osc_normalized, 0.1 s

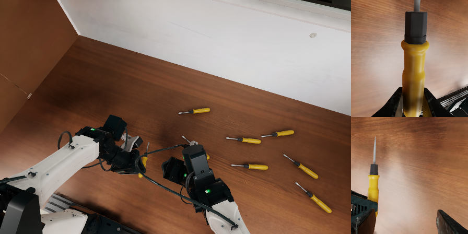R 261 57 108, 16 60 -79, 8 -80 -59, 57. L 218 159 73, -4 -58 -81, 31 -78 54, 17. Camera 164 3 771, 38 15 -91, 36 -93 0

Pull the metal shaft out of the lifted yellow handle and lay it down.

[0.000, 0.027, -0.007, 0.011, 0.039, 0.011, -0.21, -0.024, -0.007, 0.002, -0.026, -0.036, -0.037, 1.00]
